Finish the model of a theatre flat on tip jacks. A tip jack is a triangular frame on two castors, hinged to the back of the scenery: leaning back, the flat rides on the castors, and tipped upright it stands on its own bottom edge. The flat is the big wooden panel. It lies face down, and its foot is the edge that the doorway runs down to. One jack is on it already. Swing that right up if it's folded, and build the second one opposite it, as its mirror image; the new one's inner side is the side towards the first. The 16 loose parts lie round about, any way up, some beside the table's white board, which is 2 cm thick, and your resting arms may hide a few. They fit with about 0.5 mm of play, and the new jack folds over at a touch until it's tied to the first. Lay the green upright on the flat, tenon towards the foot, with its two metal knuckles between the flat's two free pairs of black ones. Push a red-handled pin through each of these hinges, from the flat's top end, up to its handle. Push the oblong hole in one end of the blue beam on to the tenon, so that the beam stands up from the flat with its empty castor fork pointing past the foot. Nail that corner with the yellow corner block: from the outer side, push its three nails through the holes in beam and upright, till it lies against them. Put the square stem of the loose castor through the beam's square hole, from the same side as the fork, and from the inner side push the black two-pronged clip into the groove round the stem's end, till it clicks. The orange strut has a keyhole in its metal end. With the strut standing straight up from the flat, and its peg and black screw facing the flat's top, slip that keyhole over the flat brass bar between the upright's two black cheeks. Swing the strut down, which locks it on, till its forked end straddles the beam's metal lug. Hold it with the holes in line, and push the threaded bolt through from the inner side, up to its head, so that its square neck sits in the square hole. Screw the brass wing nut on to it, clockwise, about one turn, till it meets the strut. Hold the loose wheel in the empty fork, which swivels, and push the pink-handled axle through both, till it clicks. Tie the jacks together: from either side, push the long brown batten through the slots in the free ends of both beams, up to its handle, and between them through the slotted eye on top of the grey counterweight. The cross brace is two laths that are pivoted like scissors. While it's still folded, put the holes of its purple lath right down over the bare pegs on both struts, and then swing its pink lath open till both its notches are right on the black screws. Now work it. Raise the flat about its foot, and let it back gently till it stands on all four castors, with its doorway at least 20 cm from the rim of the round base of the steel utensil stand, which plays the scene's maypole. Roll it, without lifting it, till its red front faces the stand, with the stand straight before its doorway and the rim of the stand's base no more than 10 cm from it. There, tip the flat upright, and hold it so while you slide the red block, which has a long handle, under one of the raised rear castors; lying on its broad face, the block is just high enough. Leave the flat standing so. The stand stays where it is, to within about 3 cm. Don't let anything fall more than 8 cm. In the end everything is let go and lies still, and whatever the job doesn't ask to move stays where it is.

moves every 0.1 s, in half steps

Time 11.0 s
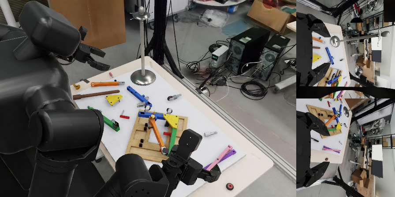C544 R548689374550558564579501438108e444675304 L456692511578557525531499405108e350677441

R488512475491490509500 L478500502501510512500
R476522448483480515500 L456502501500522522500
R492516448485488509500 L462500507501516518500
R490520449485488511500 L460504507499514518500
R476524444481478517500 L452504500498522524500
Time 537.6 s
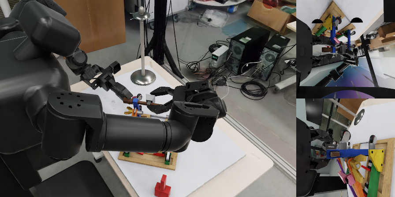C544 R502697448416544531479525406063e523639362 L483698452574513434495403475037e385624511

R519490493 L485498511
R533484487 L473496520
R538480493 L474496524
R524484498 L487498515
R518484501 L489498513
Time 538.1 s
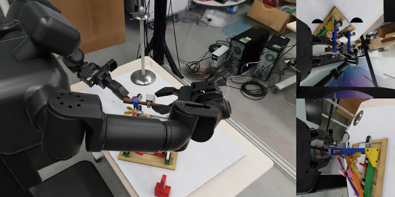C544 R507695445416545530479524405063e523638362 L478697455574513434495403475037e380623510

R520484496 L487498513
R520484498 L487500515
R518486499 L491498511
R518486501 L491498511
R516486501e503486508 L491498511
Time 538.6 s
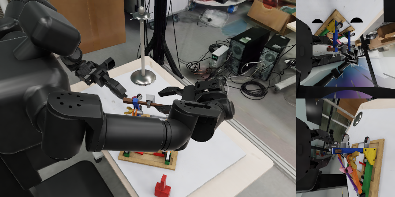C544 R510693444416545530479524405063e523638363 L476696457574513434495403475037e377622510

R514486501e505484508 L491500511
R515498493 L491500509
R510498495 L494500504
R506498498
R504498498
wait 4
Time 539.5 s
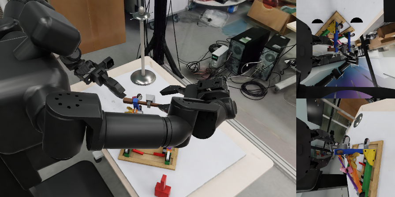C544 R512691444416544531479525406063e523636364 L474696459574513434495403475037e373622509

hold
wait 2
L500470494512498493500
L499438486523498486500
L504416480525496482500
L507414481527496482500
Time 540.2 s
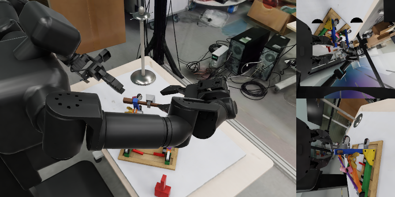C544 R513691444416545531479525406063e523636364 L474686456577518438489410459037e359622503

L505412482527496480500
L507410481525496480500
L504412480525496482500
L502414480527498482500
L501446488553508462500e467530462
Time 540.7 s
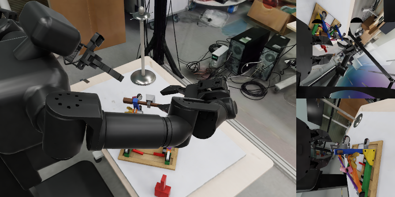C544 R513691444416545531479525406063e523636364 L474667452581521445474429435037e341629491

L502478496580518444500e488530479
L504492498582520442500
L502494496582522444500
L500498498582522444500
L502498500584522441500e512520505
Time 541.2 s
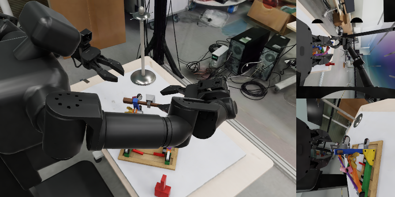C544 R513691444416545531479525406063e523636364 L474665452581520445443507418037e341633489

L502500502584520441500e514522505
L504494504582520442500
L502516494559510461500
L501538486538500477500
L498548478529496482500
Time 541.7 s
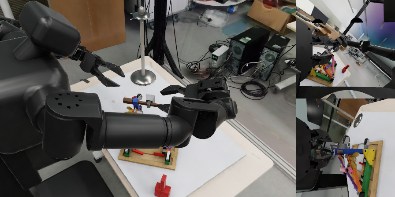C544 R513691444416545531479525406063e523636364 L474672450584522450453576455037e343638488

L498546474527496480500
L498546474529496482500
L498546476529496482500
L500544476529498482500
L500546476527496482500
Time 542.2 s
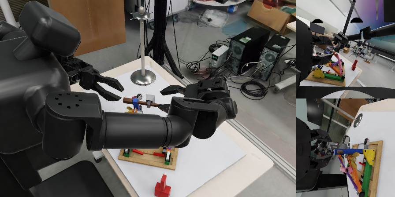C544 R513691444416545531479525406063e523636364 L474686445589520459469593479037e340645482

L500544474527496482500
L498546472529496482500
L498546474529496482500
L498546474527496482500
L498548478529496482500
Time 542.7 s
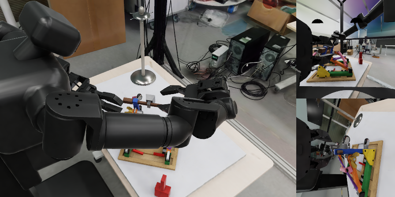C544 R513691444416545531479525406063e523636364 L474699440593515468486599506037e337653471

L498550478529496482500
L498550476527496484500e499528462
L498552476527494484500e503528462
L498552476529496482500
L498554474529496484500
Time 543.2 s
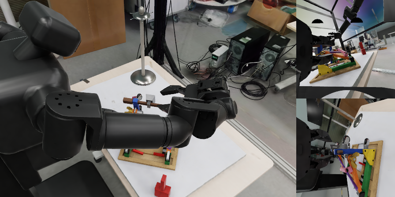C544 R513691444416545531479525406063e523636364 L473712435596507475502594535037e338661460

L500554478529496484500
L500552476527496482500
L499532488515496491500
L515516489506498498500
L529506492
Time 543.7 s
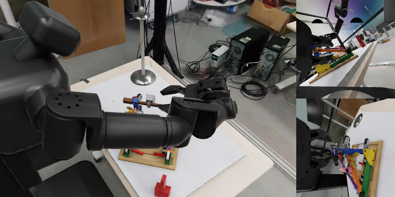C544 R513691444416545531479525406063e523636364 L475720430598502478510586550037e341668450

L533506489502500498500
L525506492504500498500
L520504494
L514504497
L512502497
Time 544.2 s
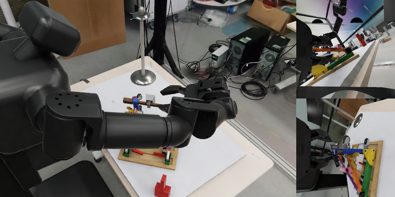C544 R513691444416545531479525406063e523636364 L481721429598501478511585551037e345672448

L512502495
L512500495
L512500495
L512500495
L508500497
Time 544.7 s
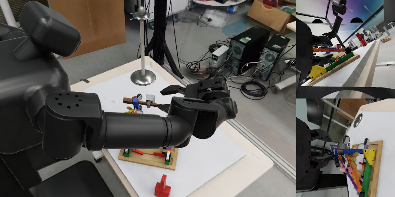C544 R513691444416545531479525406063e523636364 L484721428598501478511585551037e347674447

L502500498500500500462e503500510
L500502498500500500462
L498502498500500500472
L498500500500500500487
L500498500500502500487
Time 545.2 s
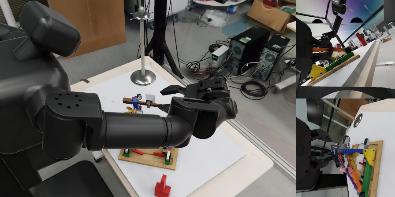C544 R513691444416545531479525406063e523635363 L484722428598501479510585552014e347674448

L500498500500502500487
hold
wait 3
R492492475498506494491
R484484447493512488491
R486480427491510487493
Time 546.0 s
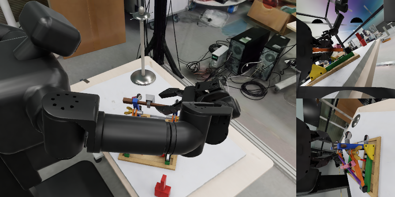C544 R511690438420550535474523406057e529627349 L484722428598501478511585552014e347674449

R479486429493508486486 L494500496
R477496430493510485487 L490500495
R481500431493510486491 L487500493500502500490
R481512437495510488485 L485500489
R481530441495510488487 L483500487500504500490
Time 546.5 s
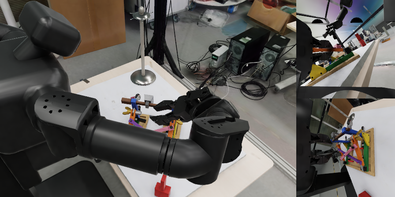C544 R506691422431561539468522408038e530616325 L482722428597501477511585552014e346673449

R484536443493508490490 L481500485
R484538445493508492484 L481500485500506500490
R484540445495510490487 L481498485500506500490
R484540445495510490491 L481498485
R480542449495508492500 L483498485498504500490
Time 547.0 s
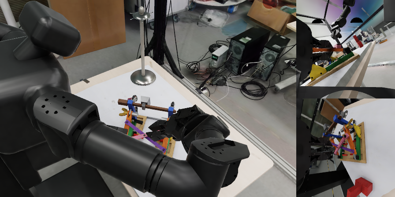C544 R503700409439568541462521410021e526615311 L478722426597501475512585552014e344671450

R478548452493508492500 L485498487
R479544457493508492500 L487498489
R474550470496506494500 L491498491
R466558480498504496500 L495498492
R471546484 L498498494
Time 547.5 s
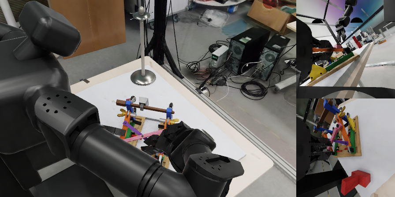C544 R498713401447574543458521412021e523617304 L476722425596501473513585551014e343670450

R469544494 L498498494e501500508
R467554509498502498500 L500498494
R474542502
R474534502
R479538510
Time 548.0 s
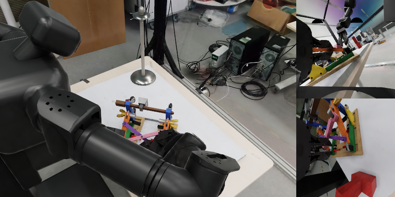C544 R491723403448574543457520412021e525620309 L476721424596501473513585551014e343670451

R475540508
R486526503
R490522501
R490522503
R486522503
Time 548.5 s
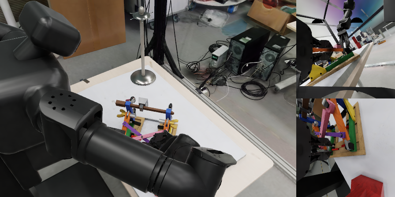C544 R488729404448574542457520412021e526623313 L476721424596501473513585551014e343670451

R490520503
R492518501
R494516500
R494516500
R494516500
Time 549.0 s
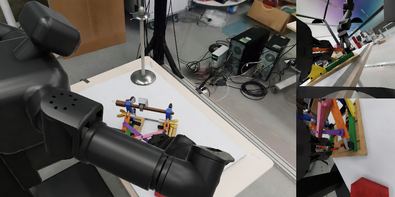C544 R486731405448574542457520412021e527625315 L476721424596501473513585551014e343670451

R494514500
R496508498
R500506498e505496510
R500504498e505496510
hold
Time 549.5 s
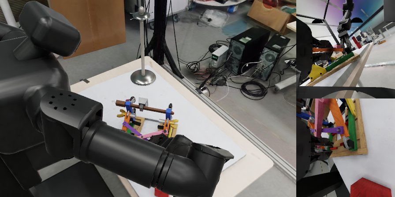C544 R485733405448574542457520412021e527625317 L476721424596501473513585551014e343670451

hold
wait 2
R494510506500498500500
R491518511498496500500
R490514507
R492512507500496502500
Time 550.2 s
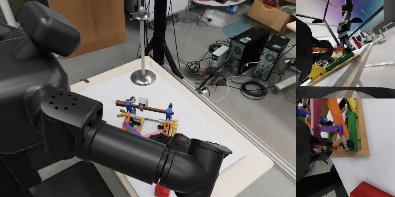C544 R484735406447575540459519411021e528626320 L476721424596501473513585551014e343670451

R493512509
R493512509
R495508508500498500500e506498522
R497506510e506496524
R496508506
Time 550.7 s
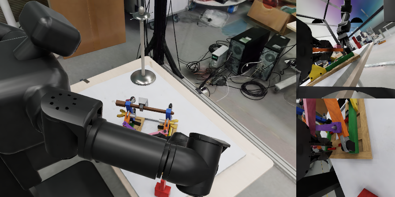C544 R482738408445574539461519410021e529627325 L476721424596501473513585551014e343670451

R496510502
R494510502
R494508500
R498504498
hold
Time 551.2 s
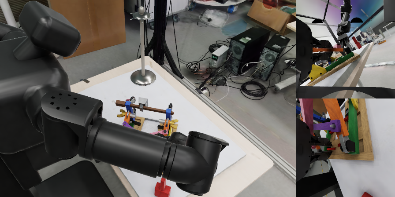C544 R481739409446574539461519410021e529628327 L476721424596501473513585551014e343670451

hold
R500502498498500500494
R500502498498500500494
R500500500500500500489
R500500500500500500490
R500500500500500500491
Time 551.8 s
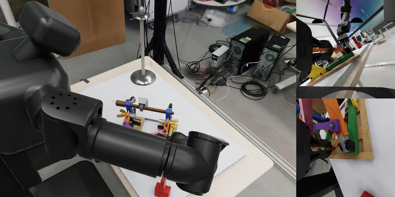C544 R481739409445574539461518410011e529628327 L476721424596501473513585551014e343670451

R500500500500500500493
R500500500500500500495
R500500500500500500495
R500500500500500500504
hold
hold
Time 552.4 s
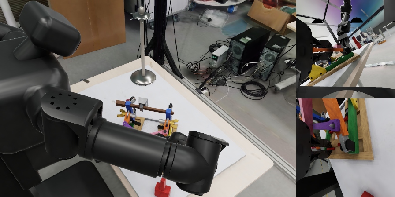C544 R481739409445574539461518410011e529628327 L476721424596501473513585551014e343670451

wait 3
R500496500
R500494500
R500490502
R500488502
R500486502
R500486504
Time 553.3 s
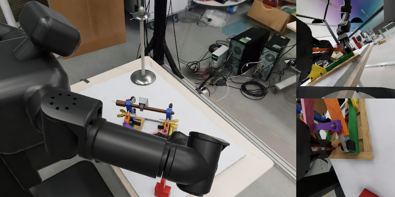C544 R482738408446575538461518410011e529627326 L476721423596501473514585551014e343670451

R498490504 L498504502
R498492504 L498504502
R498494504
R498494504
R498494504
R498494504
R498494504
R498494504
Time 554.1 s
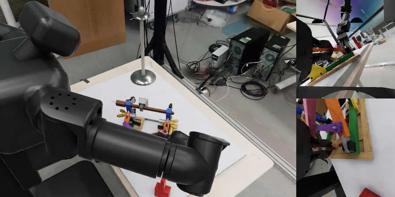C544 R482738408446575538461518410011e529626326 L476721424596501473513585551014e343670451

R498496502
hold
Re502494506
Re503494508
hold
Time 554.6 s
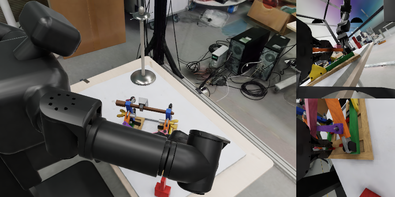C544 R482737409446575539461518410011e529626326 L476721424596501473513585551014e343670451

hold
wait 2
R500500504
R502500506
R502500506
R502500506
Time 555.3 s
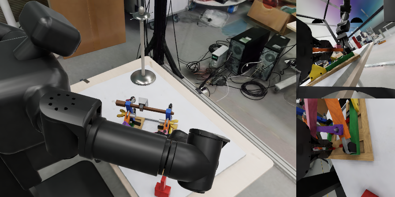C544 R482737409445574539461518410011e529626327 L476721424596501473513585551014e343670451

R503500508
R503500508
R503500508
R503498508
R502498506
R502498506
R502498506
R502498506
R502498506
R502498506
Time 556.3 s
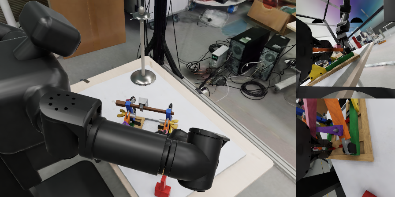C544 R482737410445575538461517410011e529626328 L476721424596501473513585551014e343670451

R502500506
R502500504
hold
hold
R500502502502500500490
R500506502
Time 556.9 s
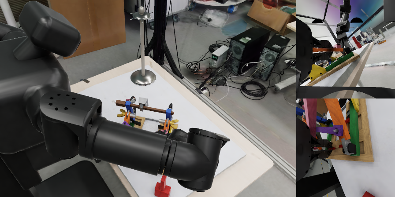C544 R482737410445574538461518410010e529626328 L476722424596501473513585551014e343670451

R500504502500500500514
R500504502500500498511
R500502502500500498509
R500502496
R502504494
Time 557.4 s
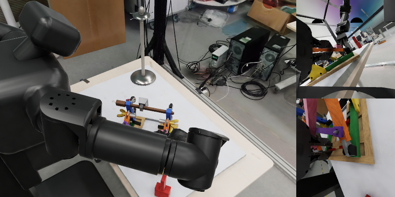C544 R482737411446574539461519410020e529626328 L476722424596501473513585551014e343670451

R502504494
R502504494
R502504494
R502504494
R502504494
R502504496
R502502496
hold
hold
R500502496
R500502496
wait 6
R513478487
R530458476
R542446473
R542444473
